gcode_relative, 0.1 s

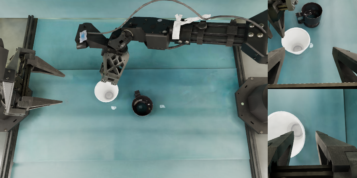R 86 95 111, -20 41 -89, 97 -6 -25, 30. L 1 193 231, 0 -81 -59, -100 -1 1, 65. Camera -126 4 693, 27 0 -96, 1 -100 1

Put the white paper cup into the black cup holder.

T1 G91 G1 X-0.4 Y0.5 Z-2.9 A-0.1 B0.0 C-0.2 S30.4
T2 G91 G1 X0.0 Y0.0 Z0.0 A0.0 B0.0 C0.0 S66.9
